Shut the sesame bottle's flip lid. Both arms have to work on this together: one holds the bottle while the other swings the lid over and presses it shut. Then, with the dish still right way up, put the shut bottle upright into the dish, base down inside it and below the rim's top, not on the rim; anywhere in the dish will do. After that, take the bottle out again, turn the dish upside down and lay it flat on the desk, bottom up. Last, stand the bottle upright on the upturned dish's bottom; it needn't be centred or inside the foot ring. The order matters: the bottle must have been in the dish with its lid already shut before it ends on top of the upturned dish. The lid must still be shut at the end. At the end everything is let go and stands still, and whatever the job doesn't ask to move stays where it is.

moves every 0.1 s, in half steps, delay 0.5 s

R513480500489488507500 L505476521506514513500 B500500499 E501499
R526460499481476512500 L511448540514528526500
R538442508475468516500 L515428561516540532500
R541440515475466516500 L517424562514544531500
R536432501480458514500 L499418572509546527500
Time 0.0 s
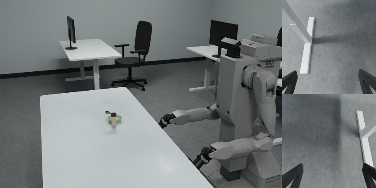C520 R513780782425563480464488593090e658747828 L565778645429561465467515593089e706747704 E500531

R528428489486452514500 L486416576503544520500
R516418487488450515500 L474412580499544519500
R510410485488452515500 L468408584500546522500
R505416487489458513500 L471418570501540520500
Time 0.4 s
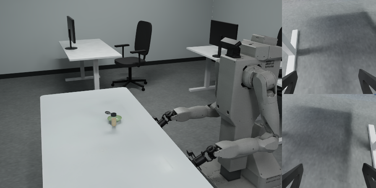C520 R518768780426548453447500585090e660745838 L566767657412547492490499600089e713746700 E500531

R503424486489462513500 L476426559502534518500
R501446492492472510500 L482444542501524513500
R500464494495482507500 L487460529501516509500
R499486497499492502500 L493478512500508504500
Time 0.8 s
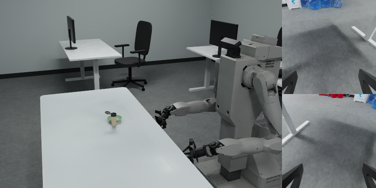C520 R524753776444535425421503561090e657741853 L563752675409535522523497597089e716743691 E500531

L497488503
L500494500
L500494500
L501496503
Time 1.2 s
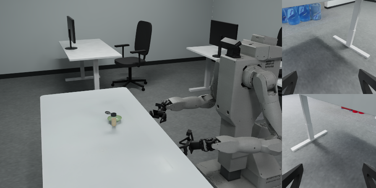C520 R524740773458526413410499543090e649738860 L559741684412527539540499592089e712743685 E500531

L500496500
L500496500
hold
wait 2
R502488501e502486501 L500484500e502486501
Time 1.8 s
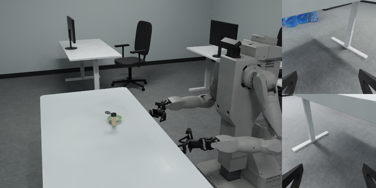C520 R524739773459526413409499543090e648736860 L558740684412526540542499591089e711742683 E500531

R502474501e502472501 L500472500e502472501
R500460500e500460500 L500460500e502460501
R500454500e500456500 L500454500e502454501
R503454499e502454501 L500452500e500454500
R502454501e502454501 L500452500e502454501
R500454500e500454500 L500454500e502454501
R500454500e502454501 L500454500e502454501
R500452500e502454501 L500454500e502454501
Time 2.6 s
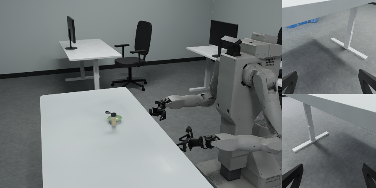C520 R524735773459526413409499542090e648732860 L558736684412526540542499591089e711738683 E500531

R500452500e502454501 L500454500e502454501
R500452500e502452501 L500454500e500452500
R500452500e502452501 L500454500e502452501
R500452500e502454501 L500454500e500454500
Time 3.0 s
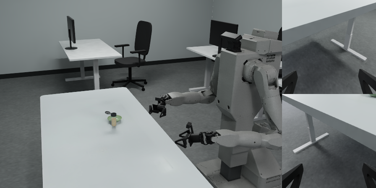C520 R524728773459526413409499542090e648725860 L558728684412526541542499591089e711731683 E500531

R500454500e502454501 L500454500e500454500
R500454500e502454501 L500454500e500454500
R500452500e502454501 L500454500e500454500
R500452500e502454501 L500454500e500454500
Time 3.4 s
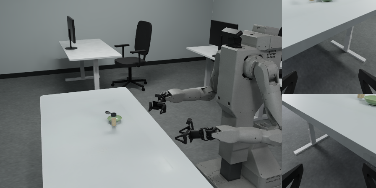C520 R524721773459526413409499542090e648718860 L558721684412526541542499591089e711724683 E500531

R500452500e502454501 L501454498e500454500
R500452500e502452501 L500454500e500452500
R500452500e502452501 L500454500e500452500
R500452500e502452501 L498452499e500452500
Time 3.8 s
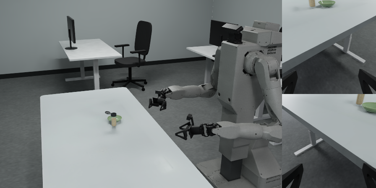C520 R524714773459526413409499542090e648711860 L558714685412526541542499591089e711717683 E500531

R500454500e502454501 L498454499e500454500
R500454500e502454501 L500454500e500454500
R500454500e502454501 L500454500e502454501
R500454500e502454501 L500456500e502454501
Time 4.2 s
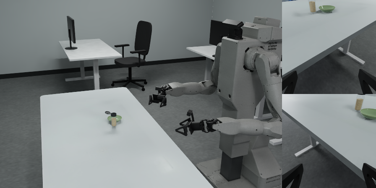C520 R524707773459526413409499542090e648704860 L558707685412526541542499591089e711710683 E500531

R500454500e502454501 L500454500e500454500
R500452500e502454501 L500454500e502454501
R502452501e502454501 L500454500e500454500
R500454500e502454501 L500454500e500454500
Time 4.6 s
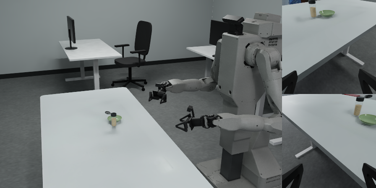C520 R524700773459526413409499542090e648697860 L558700685412526541542499591089e711703683 E500531

R500454500e500454500 L500454500e500452500
R500454500e502452501 L500454500e500452500
R500452500e502452501 L500454500e500452500
R500462500e502462501 L500464500e500462500
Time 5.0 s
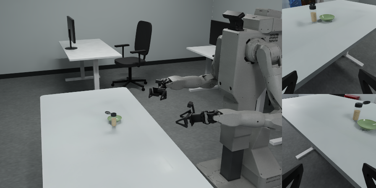C520 R524693773459526413409499542090e648690860 L558693685412526541542499591089e711696683 E500531

R500476500e502478501 L500478500e500478500
R500490500e503488499 L500490500e502488501
R500496500e503492499 L500496500e501492503
Re503494499 Le501492503
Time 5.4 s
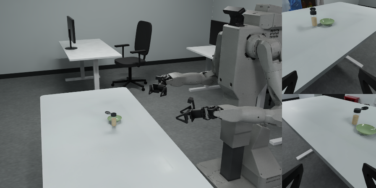C520 R524686773459526413409499542090e648684860 L558686685412526541542499591089e711689683 E500531

Re503494499 Le501492503
hold
hold
L500496500
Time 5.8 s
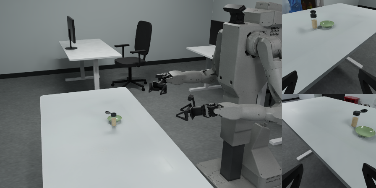C520 R524684773459526413409499542090e647681860 L558684685412526541542499591089e711687683 E500531

R500496500
hold
L500496500
R500496500 L500496500
R500496500 L500496500
R500496500 L500496500
L500496500
L500496500
L500496500
L500496500
R500496500 L500496500 B504498500
B509497500
B514495500
R500496500 B518494500
R500496500 L501496498 B519493500
B519493500
B519493499
B519493500
B519493500
L500496500 B519492500
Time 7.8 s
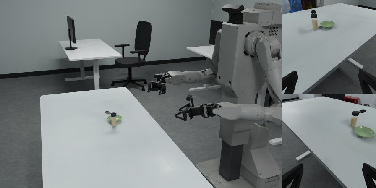C520 R521684773459526413409500542090e644681860 L555684684412526541542499591089e708687683 E500531

B519492500
B520492500
B520493500
B520493500
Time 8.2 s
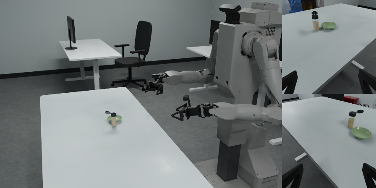C520 R516684773459526413409500542090e639681860 L550684684412526541542499591089e703687683 E500531

L500496500 B520493500
L500496500 B519493500
B519493500
L500496500 B519493500
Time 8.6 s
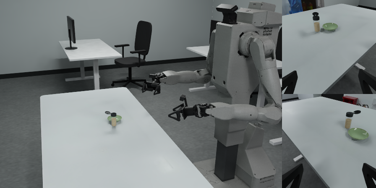C520 R511684773459526413409500542090e634681860 L545684684412526541542499591089e698687683 E500531

L500496500 B519492500
B519492500
B519492500
B519493500
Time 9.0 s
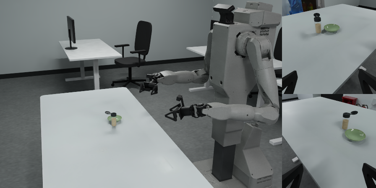C520 R506684773459526413409500542090e629681860 L540684684412526541542499591089e693687682 E500531

B519493500
B519493500
B520493500
B520493500
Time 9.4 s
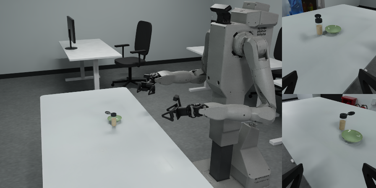C520 R501684773459526413409500542090e624681860 L535684684412526541542499591089e688687682 E500531

B520493500
B519493500
B519492500
L498496499 B519492500
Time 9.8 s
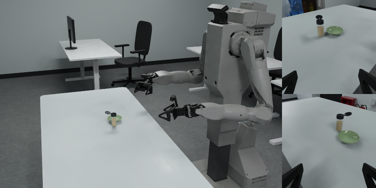C520 R496684772459526413409500542090e619681859 L530684684412526541542499591089e683687682 E500531

L498496499 B519492500
B519493500
B519493500
B519493500
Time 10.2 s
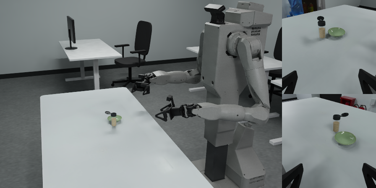C520 R491684772459526413409500542090e614681859 L525684683412526541542499591089e678687682 E500531

B519493500
B520493500
L500496500 B520493500
B520492500
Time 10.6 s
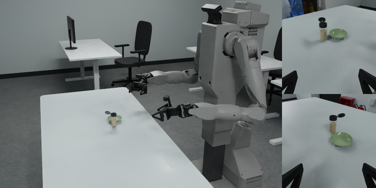C520 R486684772459526413409500542090e609681859 L520684683412526541542499591089e673687682 E500531

B519492500
B519492500
B519493500
B519493500
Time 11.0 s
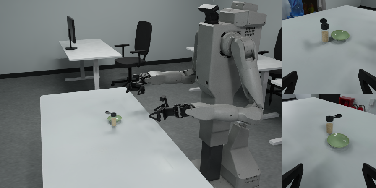C520 R481684772459526413409500542090e605681859 L515684683412526541542499591089e668687682 E500531

B515495499
B510496500
B505497500
hold
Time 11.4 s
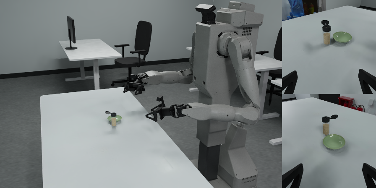C520 R476684772459526413409500542090e600681859 L510684683412526541542499591089e663687681 E500531

hold
hold
R482498468500496500484 L477508511
R462498435500494500484 L454522521
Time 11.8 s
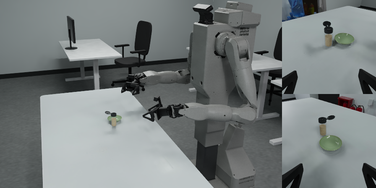C520 R473684772459526413409500542090e596681859 L507684683412526541542499591089e660687681 E500531

R446494409499492502469 L424534533
R454484434497494501478 L444518524
R452486433497494501488 L437518526
R463494450 L460506515
R455500432500494500478 L441526521497498501494
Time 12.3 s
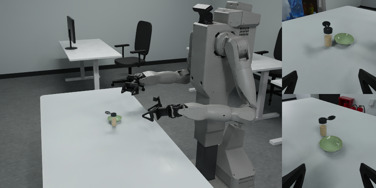C520 R471685766461527412408500540072e592682856 L504686685413527542543499590089e656687682 E500531

R466490442499494502478 L457512518499498502494
R456492428499492502488 L439524531
R465490444 L458512521
R451492431500494500483 L449518517
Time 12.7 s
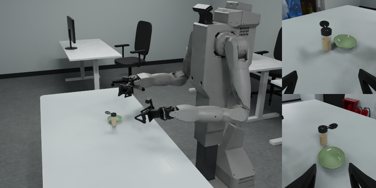C520 R462685753465527410407500536049e580682847 L492693690413527542543499590089e646688685 E500531

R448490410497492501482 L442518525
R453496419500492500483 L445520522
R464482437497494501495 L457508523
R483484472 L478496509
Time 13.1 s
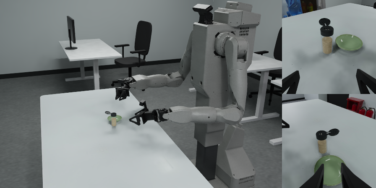C520 R455685741469527409405500532026e570681837 L483698694413527541542499591083e638689688 E500531

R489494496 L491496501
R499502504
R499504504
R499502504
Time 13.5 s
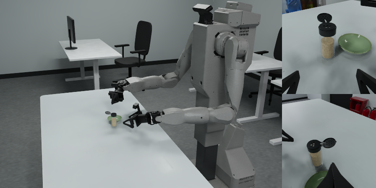C520 R448684725474526407404500527000e560679828 L474702698413526541542499591083e630688690 E500531

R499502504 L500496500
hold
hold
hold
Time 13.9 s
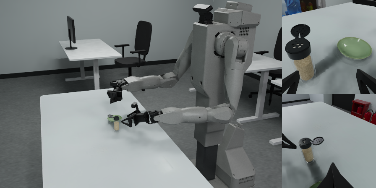C520 R447683724474525407404500526000e558678825 L473701699412526541542499591083e628688691 E500531

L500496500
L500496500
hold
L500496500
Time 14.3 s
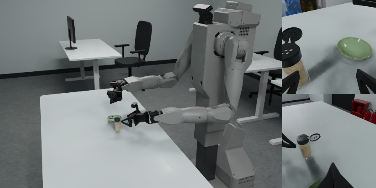C520 R447684725474526407404500527000e558679825 L473701699412525541542499591083e629688691 E500531

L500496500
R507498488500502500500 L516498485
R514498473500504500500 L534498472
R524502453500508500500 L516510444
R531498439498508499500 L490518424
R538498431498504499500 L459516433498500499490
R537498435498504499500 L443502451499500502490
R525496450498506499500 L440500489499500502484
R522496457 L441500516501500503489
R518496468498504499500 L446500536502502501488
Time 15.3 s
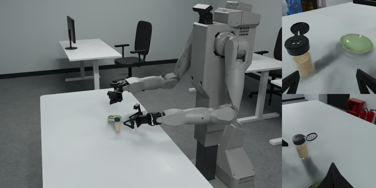C520 R448685721468526409406499533000e561680822 L476705691413526541542499591083e629688688 E500531

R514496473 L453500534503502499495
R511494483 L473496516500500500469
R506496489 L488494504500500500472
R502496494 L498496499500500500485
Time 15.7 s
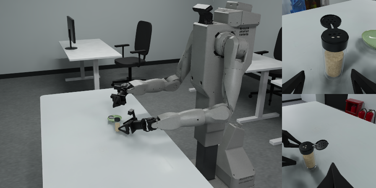C520 R453686711465526410407500536000e565682817 L465706684412525540541501591061e619685685 E500531

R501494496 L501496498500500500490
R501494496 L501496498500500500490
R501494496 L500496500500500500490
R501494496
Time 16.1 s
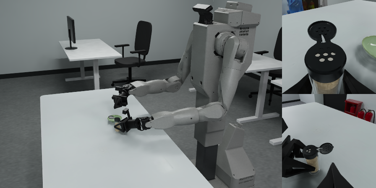C520 R455686708464525410407500537000e566683815 L459708689413526541542500591038e613683688 E500531

R503494497
R501494496
R501494498
hold
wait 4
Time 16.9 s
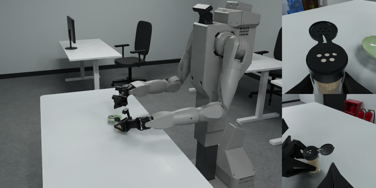C520 R455686708464525410407500537000e566683814 L459708689413526541542500591038e613683688 E500531

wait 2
L500496500
hold
R499534487
R495570474
R491588454
R487582442
R478536432
R467492428
R473442447499500502500
R483418470
